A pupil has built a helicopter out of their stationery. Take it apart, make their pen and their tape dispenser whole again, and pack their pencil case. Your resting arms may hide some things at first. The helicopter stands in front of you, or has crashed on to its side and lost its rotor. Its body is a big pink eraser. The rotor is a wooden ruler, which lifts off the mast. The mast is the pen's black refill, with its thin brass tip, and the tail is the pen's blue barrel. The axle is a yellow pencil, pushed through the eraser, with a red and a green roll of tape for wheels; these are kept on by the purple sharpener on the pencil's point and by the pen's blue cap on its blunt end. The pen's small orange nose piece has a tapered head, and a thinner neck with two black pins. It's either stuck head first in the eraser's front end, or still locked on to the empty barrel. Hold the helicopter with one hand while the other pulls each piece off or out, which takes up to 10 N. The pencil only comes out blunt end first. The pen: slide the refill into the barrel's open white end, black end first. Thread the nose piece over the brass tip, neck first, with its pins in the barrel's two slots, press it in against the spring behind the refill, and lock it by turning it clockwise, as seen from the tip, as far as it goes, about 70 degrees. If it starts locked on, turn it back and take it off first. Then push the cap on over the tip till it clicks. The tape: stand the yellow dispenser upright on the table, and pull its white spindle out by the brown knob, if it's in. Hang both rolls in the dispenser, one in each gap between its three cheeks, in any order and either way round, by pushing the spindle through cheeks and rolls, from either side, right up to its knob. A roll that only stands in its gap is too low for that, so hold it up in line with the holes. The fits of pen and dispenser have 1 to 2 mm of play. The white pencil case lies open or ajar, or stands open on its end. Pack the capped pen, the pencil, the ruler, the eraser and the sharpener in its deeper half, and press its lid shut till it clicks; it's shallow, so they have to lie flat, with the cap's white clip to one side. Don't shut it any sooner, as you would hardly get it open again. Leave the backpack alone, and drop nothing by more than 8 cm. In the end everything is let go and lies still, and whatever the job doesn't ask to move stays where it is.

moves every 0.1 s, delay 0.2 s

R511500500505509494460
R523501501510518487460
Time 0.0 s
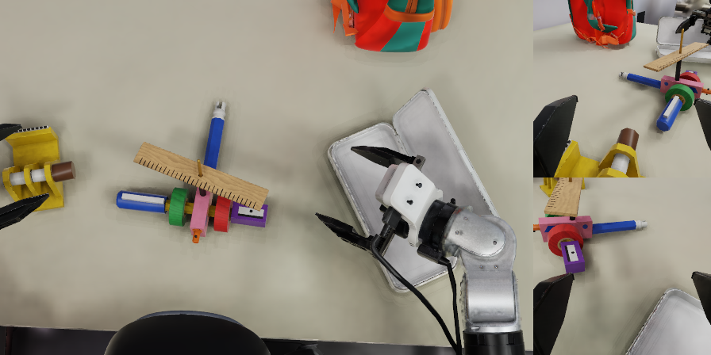C574 R523712310416529546547495588081e561701241 L440702312591507541542498409081e423697253

R534499501516526480460
R539495504519529477460
R542493504521530476463
R543492504521531475479
R543492501521531475500
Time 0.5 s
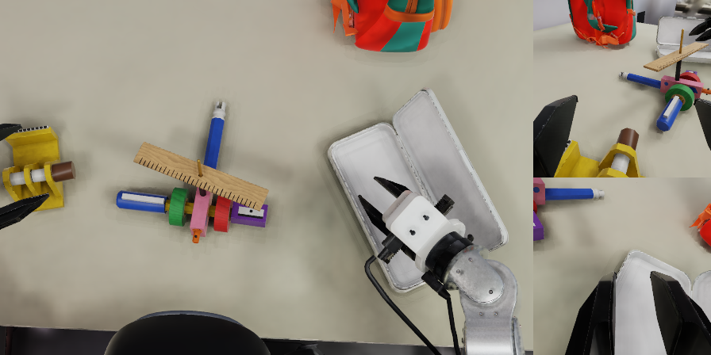C574 R534714309442536573567470568012e562701230 L440702312591507541542498409081e423697253

R543492499521531475500
R536491493518529477500
R528490487516526479500
R517491495511518485500
R510495505507511490500
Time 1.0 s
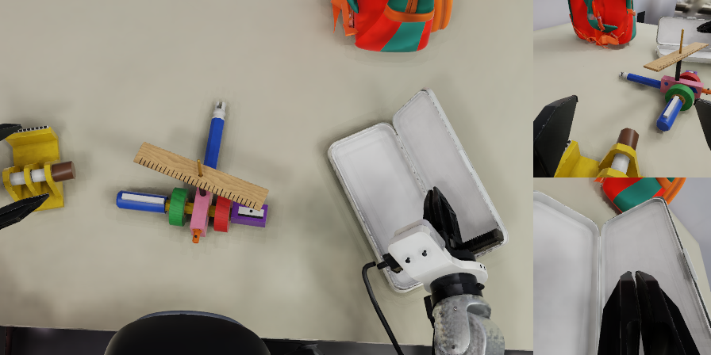C574 R552712307494525597571433521000e557702218 L440702312591507541542498409081e423697253

R504499507503505495500
R503503502500502497500
R501503499
hold
hold
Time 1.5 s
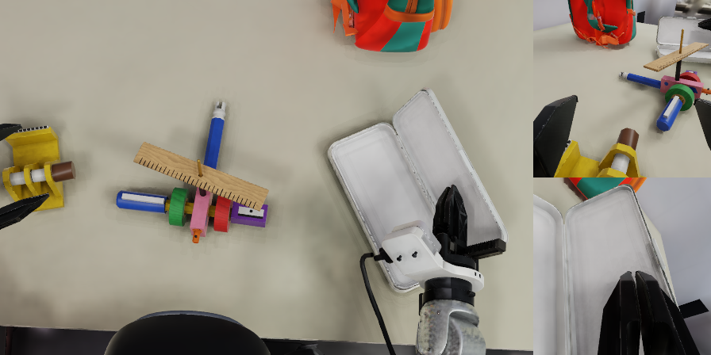C574 R556710308509517598565424507000e555704218 L440702312591507541542498409081e423697253

hold
R499502505500501499500
R499504512
R502505515501503499500
R506507513501504498500
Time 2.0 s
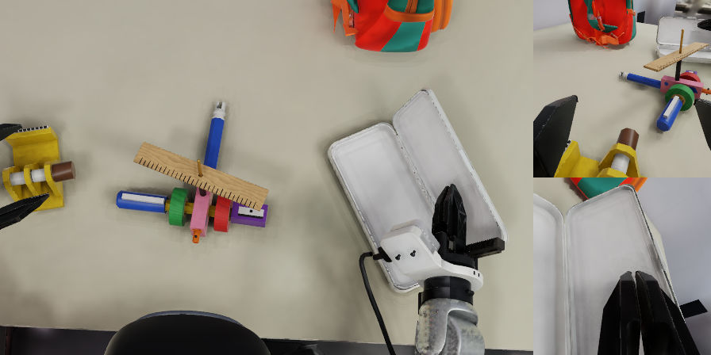C574 R556710309510516598564423507000e555704219 L440702312591507541542498409081e423697253

R510507510502505497500
R512507508503505496500
R511506506504505496500
R510505506504504496500
R508505505504504497500
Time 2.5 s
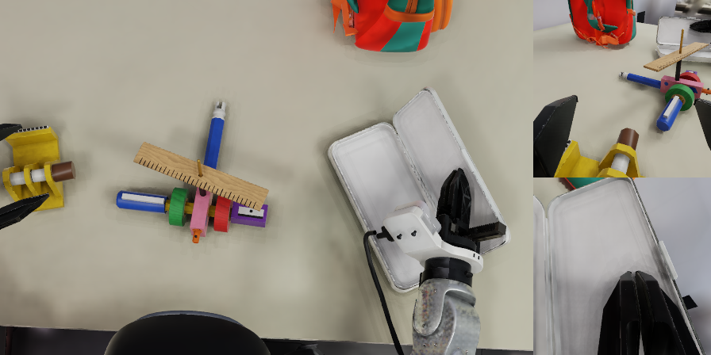C574 R560713314516513598561420501000e554706224 L440702312591507541542498409081e423697253

R508505505503504497500
R506505504503503497500
R505504504503503497500
R503504503503502498500
R503504503502502498500
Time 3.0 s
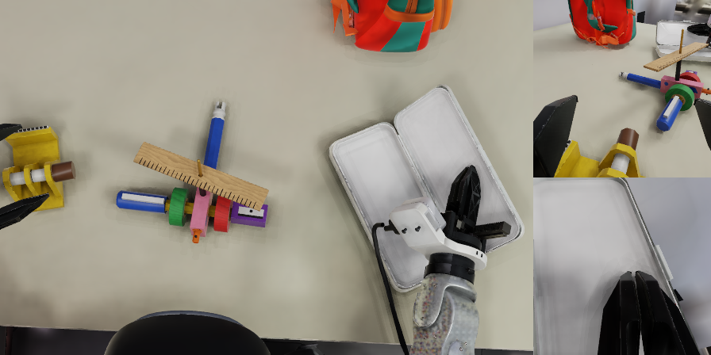C574 R564716316523508597556417494000e553707226 L440702312591507541542498409081e423697253

R503503503502502498500
R503503504502503498500
R501502503
hold
hold
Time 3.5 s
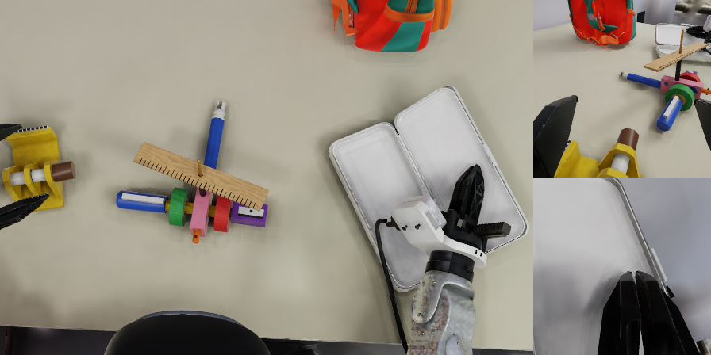C574 R566718317527505596553416490000e553708227 L440702312591507541542498409081e423697253

R499499501
R498499501
R499499501
hold
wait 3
R491493492499496501500
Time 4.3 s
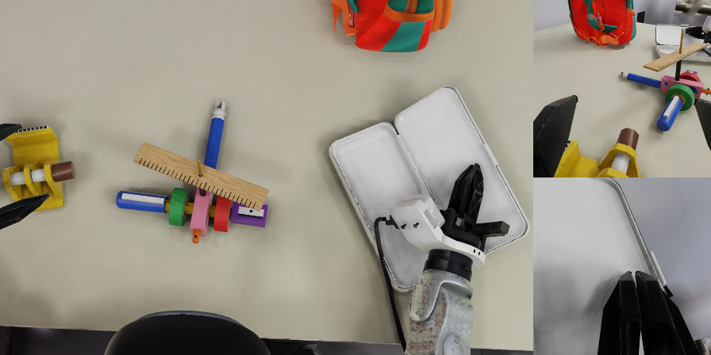C574 R565718317527505596552416489000e553708227 L440702312591507541542498409081e423697253

R482485484498493502500
R469484485494482508540
R462486493490472513540
R456490499486465516540
R453492500484464517529
R451493499481464517516
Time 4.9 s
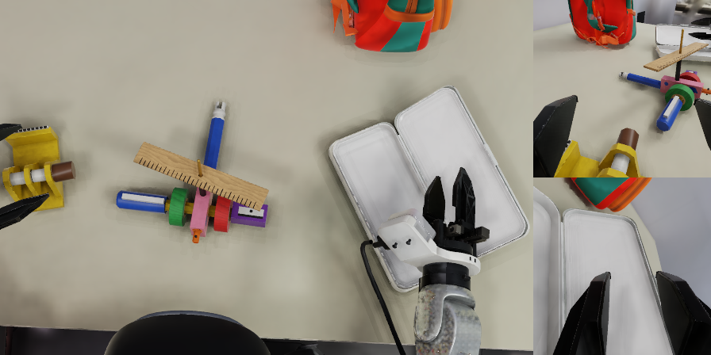C574 R555713313503514599560420509035e556704223 L440702312591507541542498409081e423697253

R451492497479465517506
R452493495475467516500
R453495492472468514500
R451496490468470512500
R451497487466471510500
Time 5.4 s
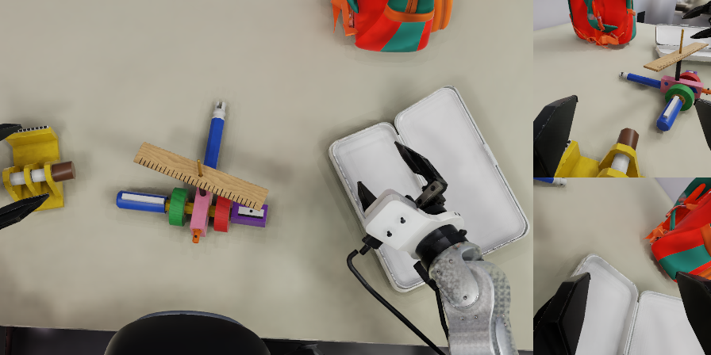C574 R533709315448534579556444561057e564698234 L440702312591507541542498409081e423697253

R450496486463473507500
R450497484460475504500
R454499485461480500500
R457502485462483497500
R467509489473490497500
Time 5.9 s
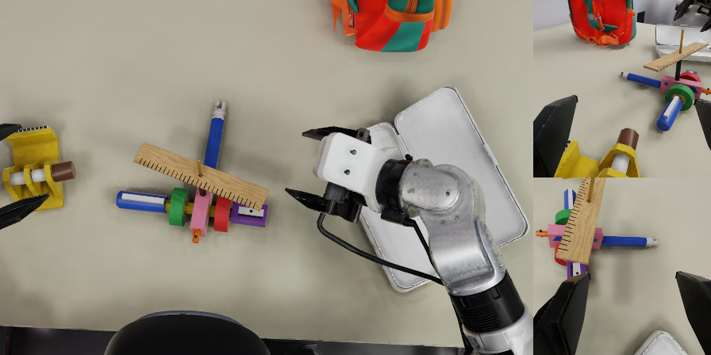C574 R509703312419551529526486596057e562691258 L440702312591507541542498409081e423697253

R474514493482495498500
R486511496491499499500
R494502500497500500500
R500497502
R499495502
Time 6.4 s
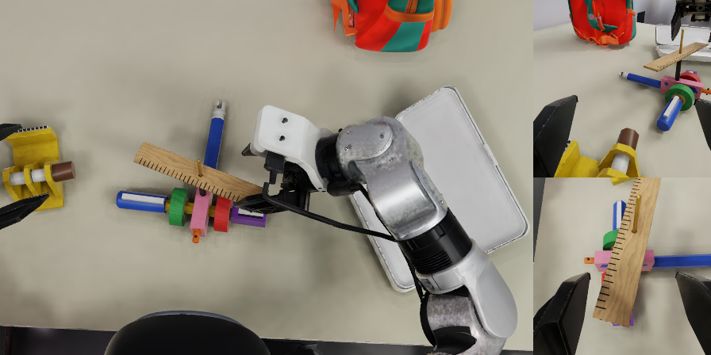C574 R496707308418558501512516598057e553687271 L440702312591507541542498409081e423697253

R500496502
R500496502
R500496502
R499496501
R499497500
hold
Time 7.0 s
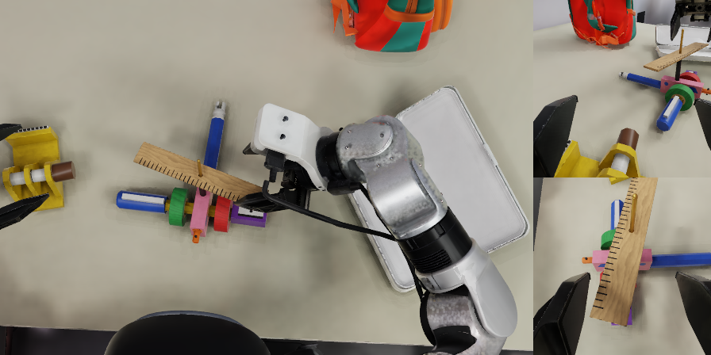C574 R496707309418558502513515598057e553686271 L440702312591507541542498409081e423697253

hold
hold
R492505500
R485511500
R482514500
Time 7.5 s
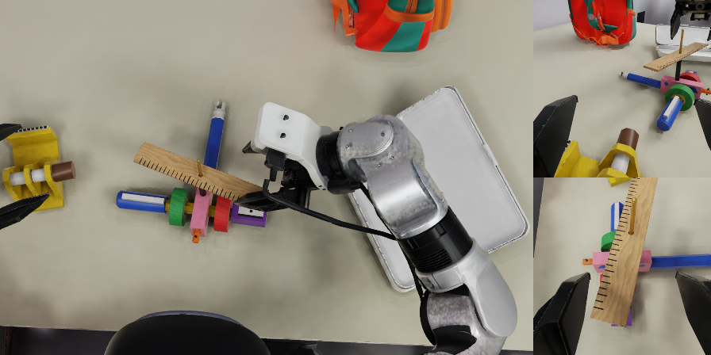C574 R496706309418557502513516598057e553687271 L440702312591507541542498409081e423697253

R486515502
R492513502
R496510501
R499507501500501499460
R500505500500501499460
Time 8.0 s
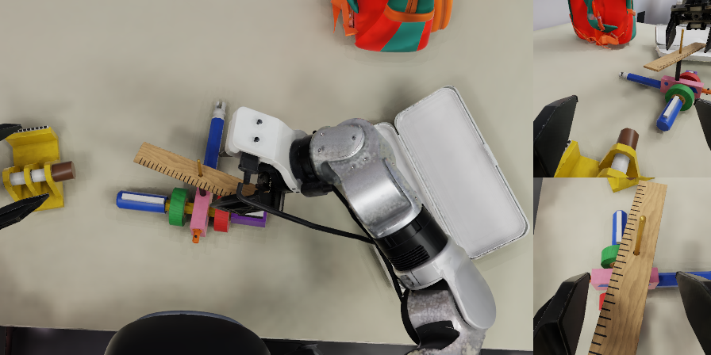C574 R489710309417556501512516598057e549689272 L440702312591507541542498409081e423697253

R501505500500501499460
R501504500500500499473
R501504500500500499474
R501504500499500499474
R501504499
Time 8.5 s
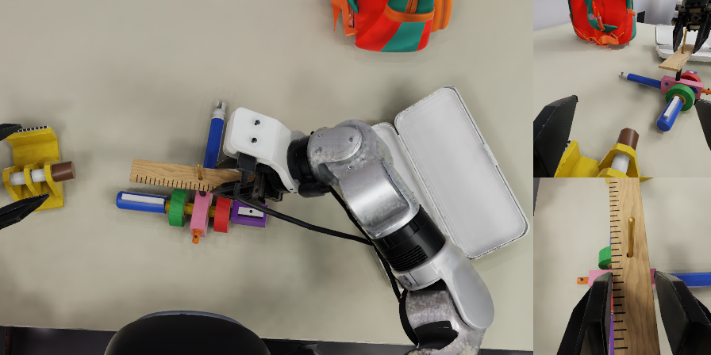C574 R489710309417556502513515598026e548689272 L440702312591507541542498409081e423697253

R501504499
R501503499
R501503499
R501503499
R501503499
R501502500
R501502500
R501502500
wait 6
R501498501
R501494501
R501487502
R501480503
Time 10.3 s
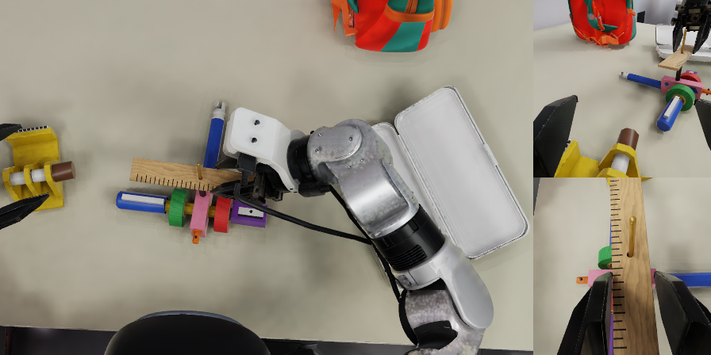C574 R489710309417556501512516598026e548689272 L440702312591507541542498409081e423697253

R500473504
R498468505503499503490
R497467504503499503490
R497467504502499503490
R497475502502499503490
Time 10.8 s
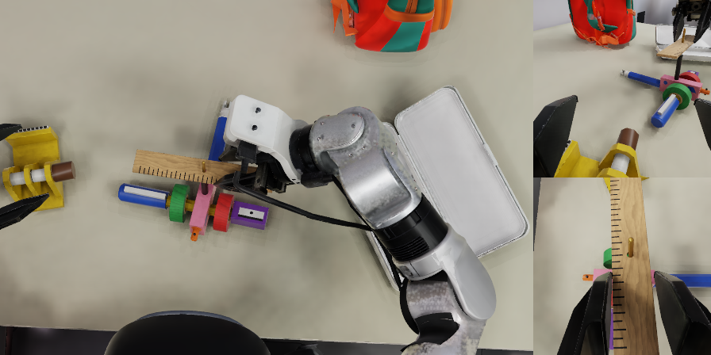C574 R490705310419559501515517597026e548685275 L440702312591507541542498409081e423697253

R498483502502499503490
R498488501502499503490
R497488501503498503490
R497488501503498503490
R497488501503499503490
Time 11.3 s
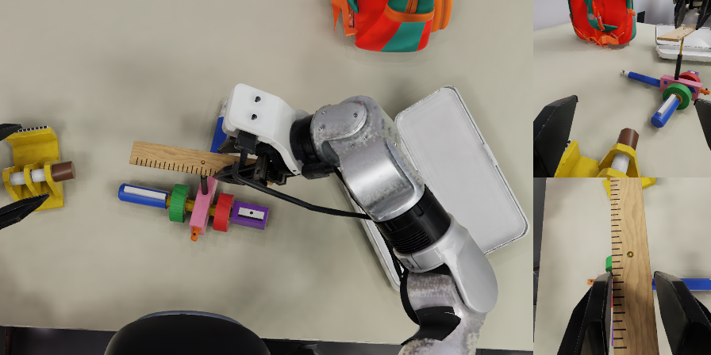C574 R490701311420559501515518597026e548682276 L440702312591507541542498409081e423697253

R498491501502499503490
R499494501
R499497501
hold
hold
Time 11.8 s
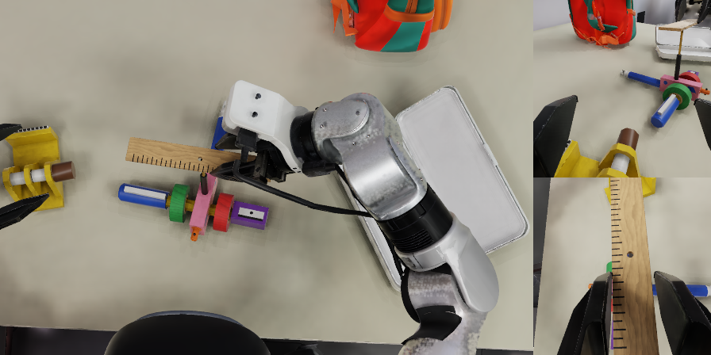C574 R490698311418557502513516598026e548682276 L440702312591507541542498409081e423697253

hold
R514497499501507508490
R527493497502514516490
R545489496506523521490
R552482496509527522490
R560491496511531516490
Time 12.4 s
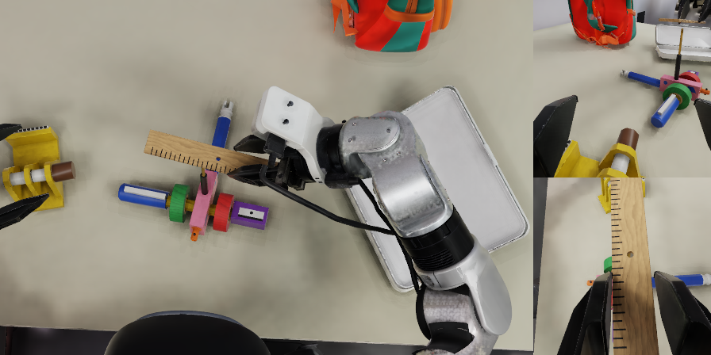C574 R496699310413548512523518596026e553687269 L440702312591507541542498409081e423697253

R564500497512533510490
R563517497508535499490
R560527498504535492490
R552536497496532486490
R550540498490531482490
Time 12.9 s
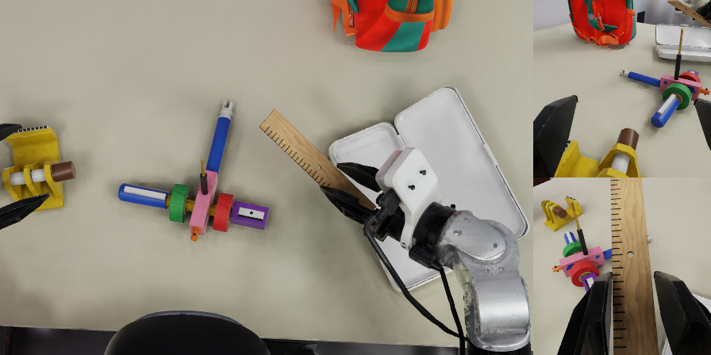C574 R523702307424532557564515576026e561700244 L440702312591507541542498409081e423697253

R540538496485525482490
R533537494482521484490
R522535493485514489490
R514533494489509492490
R507524495494504496490
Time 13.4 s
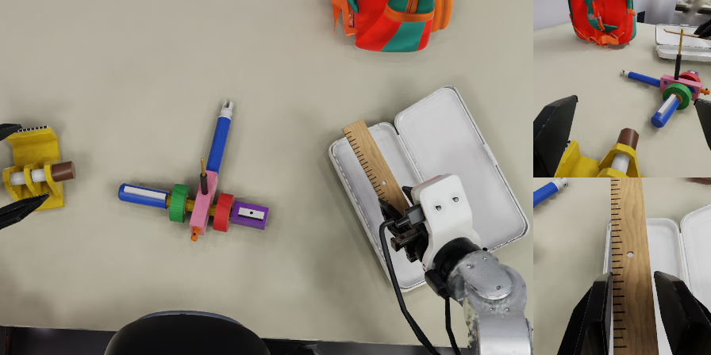C574 R540716306459555573589507544026e561702235 L440702312591507541542498409081e423697253

R504515495496502497490
R502508496498501498490
R501507495
R501507495
R500507495
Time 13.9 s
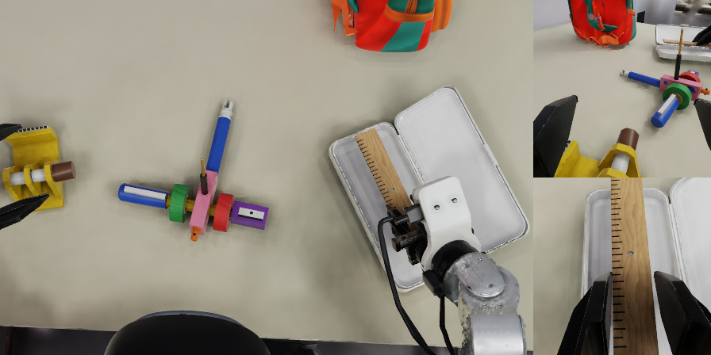C574 R543721306466560572592506539026e560703235 L440702312591507541542498409081e423697253

R500505497
R500503498
R500502498
hold
hold
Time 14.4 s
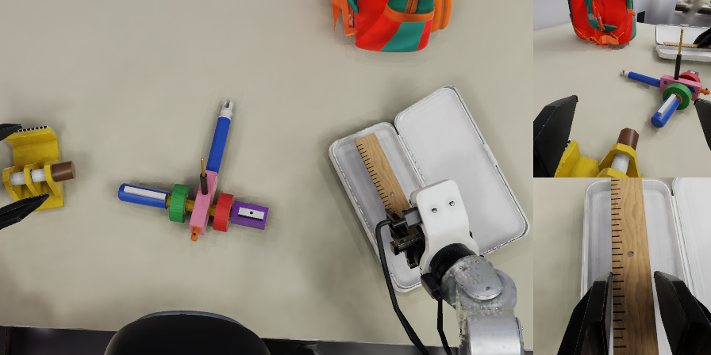C574 R543723305466562571592506539026e560703234 L440702312591507541542498409081e423697253

hold
hold
R501506501
R501510501500499500490
R502511502
R501509502
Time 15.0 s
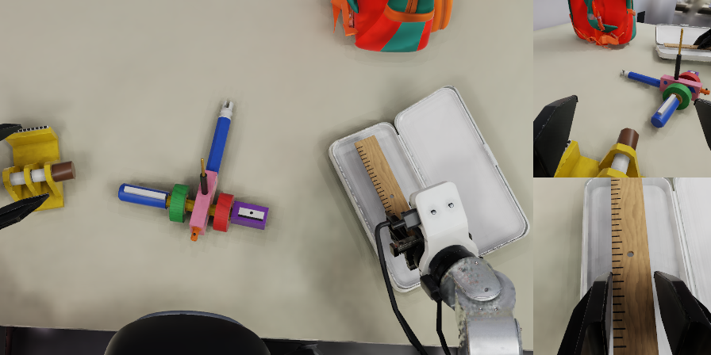C574 R543724305467562571592505538026e560703234 L440702312591507541542498409081e423697253

R500508501
R500508501
R500506501
R500506501
R500506501
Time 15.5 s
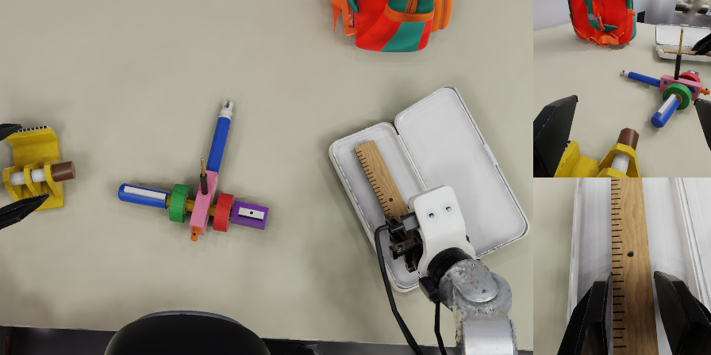C574 R543728305466562571592505539026e560703232 L440702312591507541542498409081e423697253

R500504501501499500514
R500502500501499500508
R500501500500500500506
hold
hold
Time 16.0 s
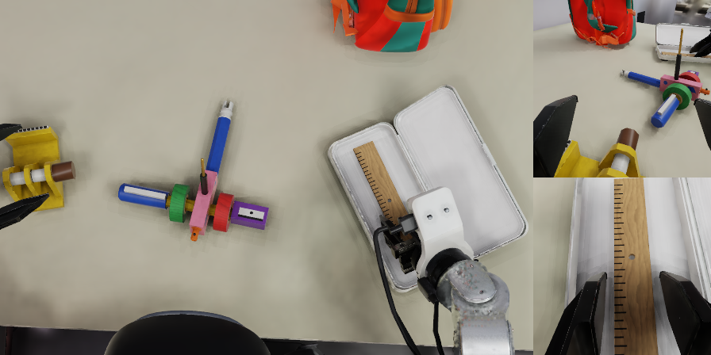C574 R543730305466561571592505540034e559704231 L440702312591507541542498409081e423697253

hold
hold
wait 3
R501487493499498500500
R501472487498496500500
R480469488494481498505
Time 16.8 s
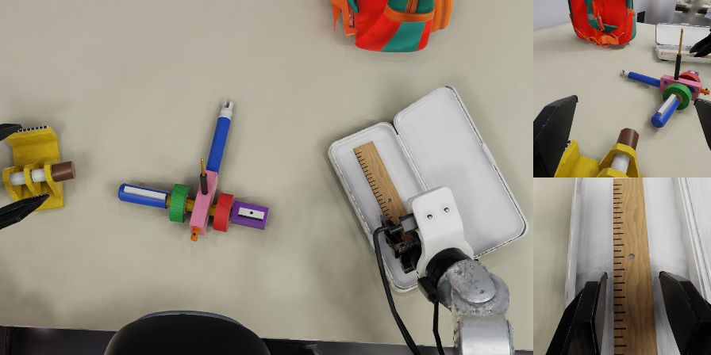C574 R543730305466562571592505539034e560703233 L440702312591507541542498409081e423697253

R459473493491468498505
R444485496487460495500
R441494493485459494500
R442499491485459491500
R444501490486459488500
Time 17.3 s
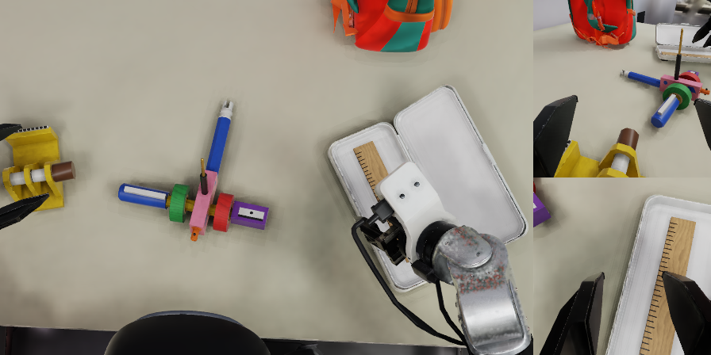C574 R531718304448570549572505569038e565694246 L440702312591507541542498409081e423697253

R451503492489463487500
R458504495492467487500
R469512496495478491500
R478518499498487494500
R489514501500495498500
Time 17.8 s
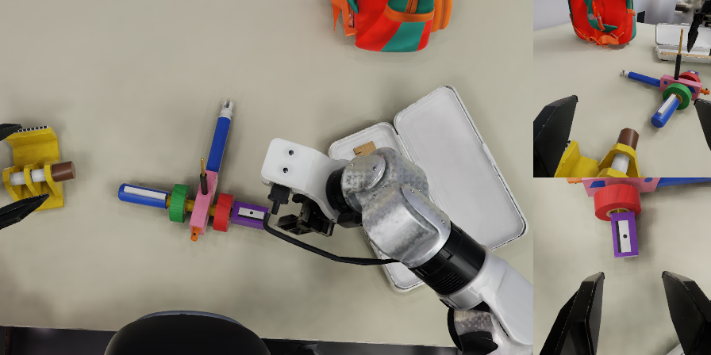C574 R507717302445583505525511596038e558682269 L440702312591507541542498409081e423697253

R494503504502497500500
R498496506503499501500
R497494505503499501500
R497494505503499501500
R497494504503499501500
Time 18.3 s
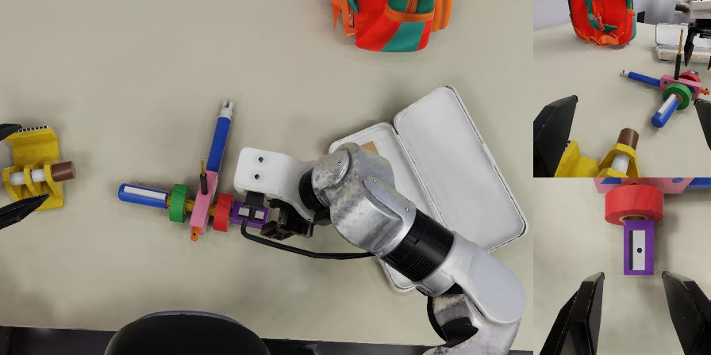C574 R504722301448586498518514597038e554682272 L440702312591507541542498409081e423697253

R498495504
R498496503
R498497502
R500498501
hold
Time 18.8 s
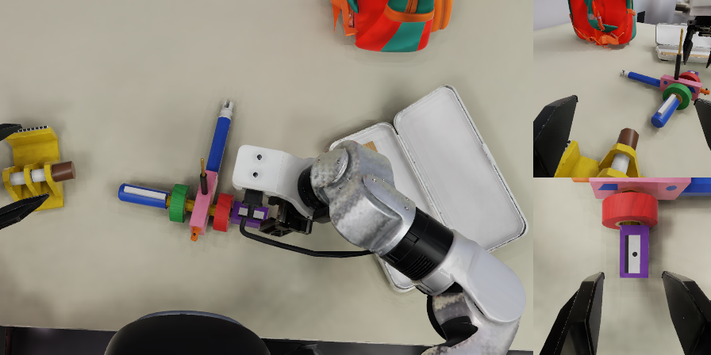C574 R503721302448585499518511598038e553682273 L440702312591507541542498409081e423697253

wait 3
R496508500
R491517500501501500500
R489522501
R491522500500502499500
R495515500
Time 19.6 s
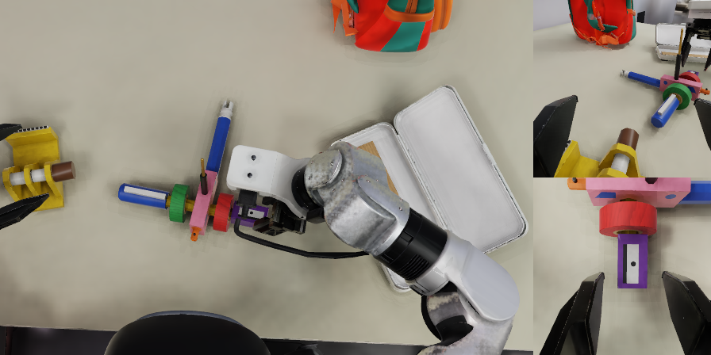C574 R501723302447585501518510598038e552683273 L440702312591507541542498409081e423697253

R497511499
R499506498500501500461
R499505497500500500461
R500503497499500500475
R500503498499500500478
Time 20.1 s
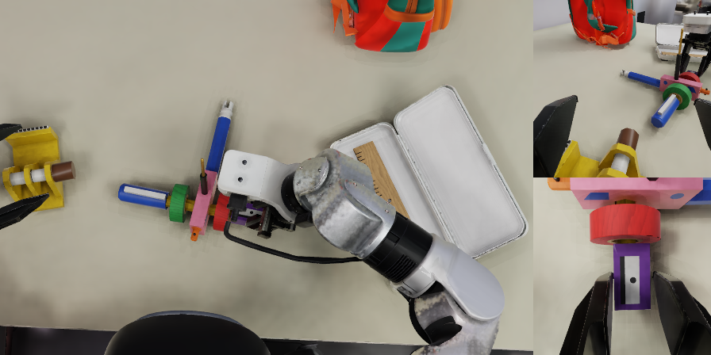C574 R499728303448585502520509598024e550686273 L440702312591507541542498409081e423697253

R500503498499500500478
R500503498499500500478
R500503498
R500502498
R500502498
R500502498
R500502498
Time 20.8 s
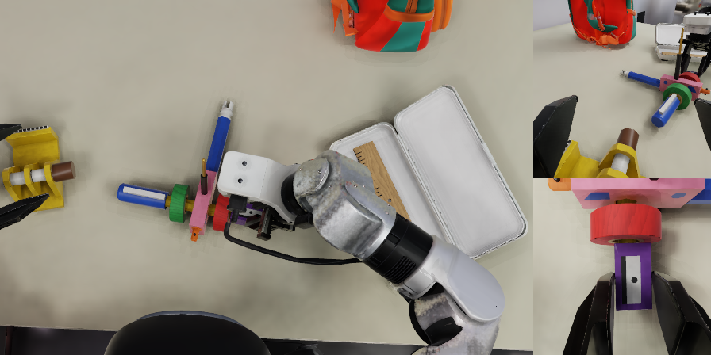C574 R499728303447585503520509598023e550687273 L440702312591507541542498409081e423697253

R500502499
R500502499
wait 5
R505500496500493499490
R509499493500486499490
R517499488500475499490
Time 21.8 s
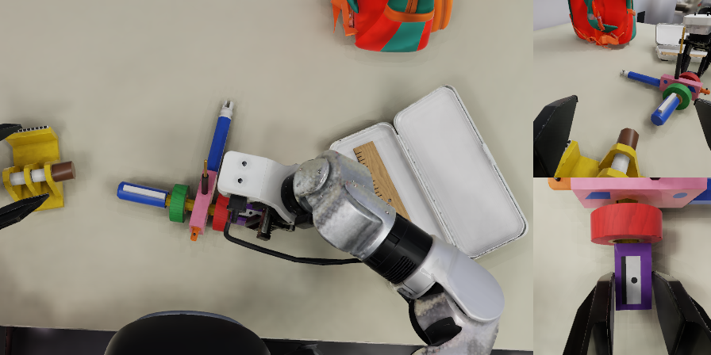C574 R499728303447585502519509598023e551686272 L440702312591507541542498409081e423697253

R524499489501468499490
R532499492501459499490
R535498493501453500490
R536497498502453500490
R536497502502457500490
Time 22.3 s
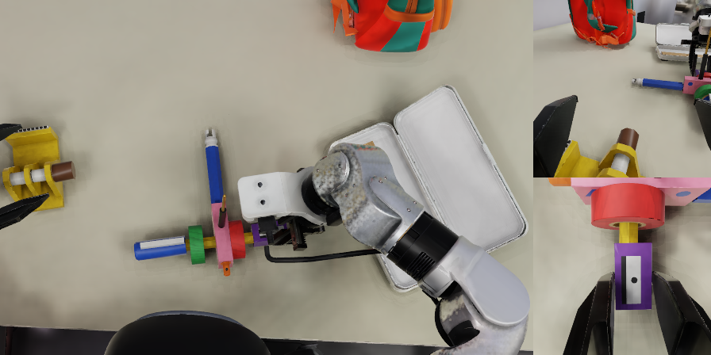C574 R507729297451584478476511596022e555682272 L440702312591507541542498409081e423697253

R529498506503466500490
R523499506502474500490e486482514
R515499504501486500490
R509500501500494500490
R504499501500499500516
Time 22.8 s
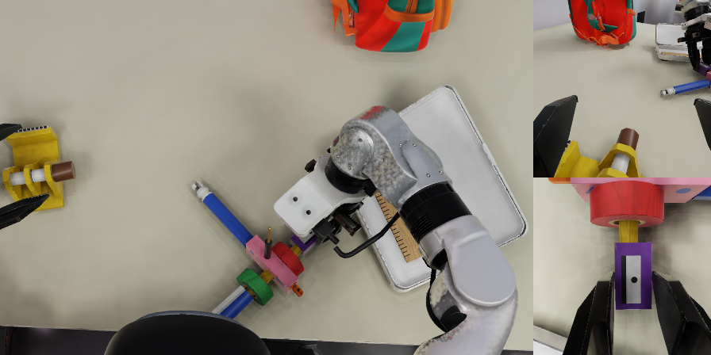C574 R518728297468585458430509570023e551679275 L440702312591507541542498409081e423697253

R503498502500500499516
R502498502500501500513
R500496503
R500496503
R499496503
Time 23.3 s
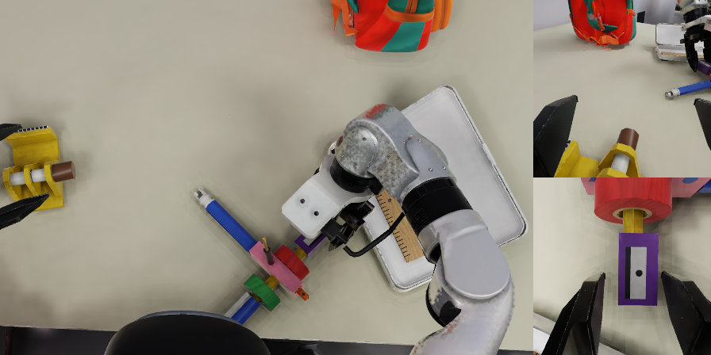C574 R520729297470585456428511568037e550678276 L440702312591507541542498409081e423697253

R499496502
R499497502
hold
hold
hold
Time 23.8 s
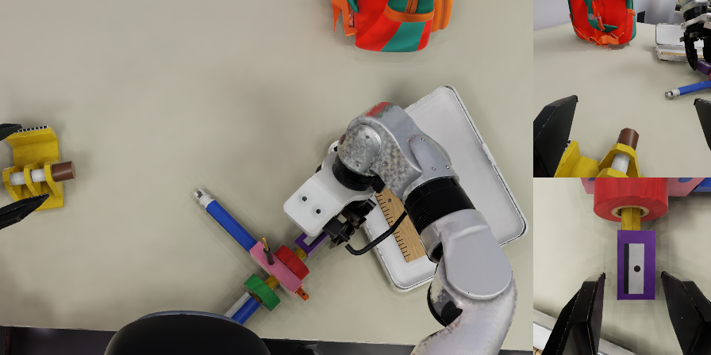C574 R520729297469585456428509569037e551677276 L440702312591507541542498409081e423697253

hold
R501488502 L495503500497503509466
R502475504 L491505499494505518466
R503468503 L486508499491508527478
R503470500 L486512498488509530495
R503484497 L482514497487509532500
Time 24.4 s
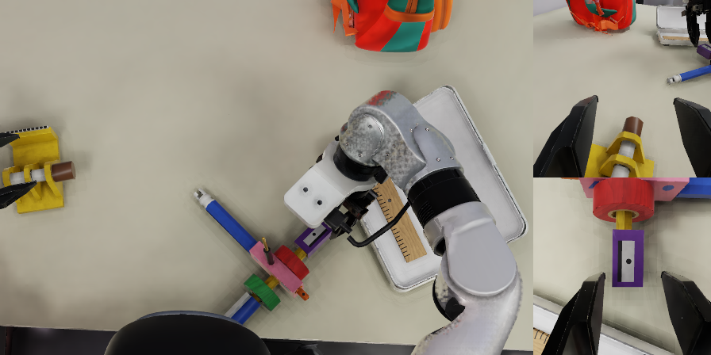C574 R520722299469585458428507569037e551673277 L437703313590521538539501408050e420692255

R503496496 L482518495486509532500
R503503497 L480519494485509532500
R502502499 L479520494485508533500
R502501500e498492501 L480520493486507530500
Re497491502 L481521493487506528500
